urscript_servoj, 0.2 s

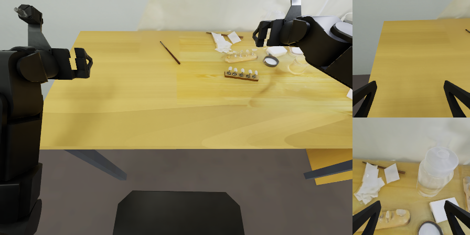R joints -57 46 64 -91 -67 -34 35, 719 -276 85, 82 9 -56, 10 -99 0, 92. L joints 13 -27 1 119 24 11 -75, 563 310 95, 82 0 -58, 0 -100 0, 99. Torso joints 140. Base. Camera 221 24 386, 51 0 -86, 1 -100 1
servoj([-0.9954, 0.8091, 1.1228, -1.5934, -1.1758, -0.5871, 0.6176]) # right
rq_move(21) # right
servoj([0.2206, -0.4652, 0.0235, 2.0763, 0.4235, 0.1941, -1.3012]) # left
rq_move(2) # left
set_torso([0.140])
set_base([0.000, 0.000, 0.0000])

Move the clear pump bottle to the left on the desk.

servoj([-0.9856, 0.8229, 1.1103, -1.5934, -1.1758, -0.5861, 0.5919]) # right
rq_move(4) # right
set_base([0.000, 0.000, 0.0002])
